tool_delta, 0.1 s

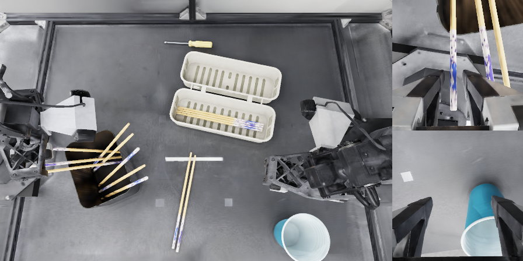R 191 528 52, -1 100 0, 99 1 -17, 55. L -297 520 120, -20 98 -4, 21 0 -98, 17. Camera 691, 0 96 28, 100 0 0

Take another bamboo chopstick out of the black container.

R500500500500500500501 L500500500500500500483
